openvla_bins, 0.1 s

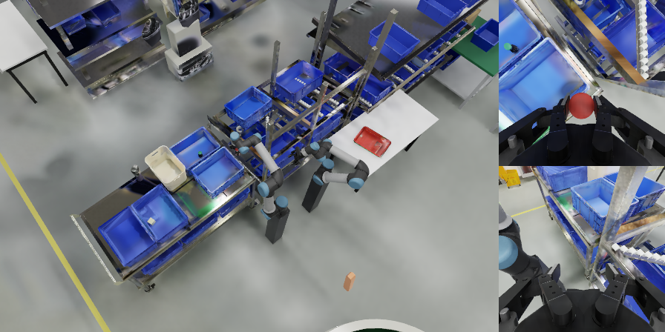R 372 -50 3297, -70 43 57, -18 -88 45, 72. L -108 -153 3240, 5 33 94, 100 -4 -4, 37. Camera 3835, 1 -45 -89

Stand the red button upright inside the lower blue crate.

128 128 128 128 128 128 217 97 112 154 132 116 115 0
